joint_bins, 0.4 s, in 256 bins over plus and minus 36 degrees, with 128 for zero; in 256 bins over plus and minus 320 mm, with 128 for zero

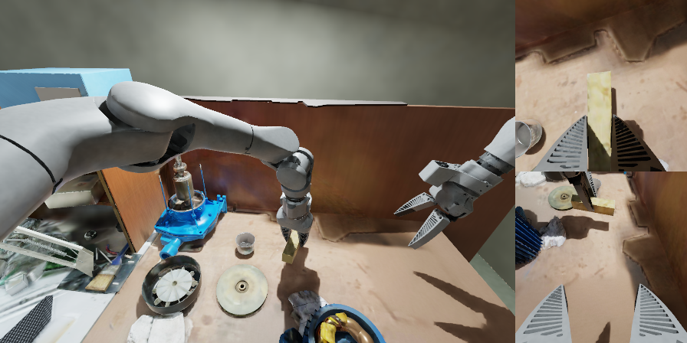R joints 85 -77 -152 -80 39 -4 71, 492 -421 203, 11 40 -91, 96 -27 0, 119. L joints -49 0 119 -68 -156 40 42, 543 -111 95, 22 -12 -97, -45 -89 1, 40. Base. Camera 45 22 651, 87 -1 -50, -1 -100 0

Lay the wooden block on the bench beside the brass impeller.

128 128 128 128 128 128 128 255 137 125 132 134 136 124 122 63 128 128 128
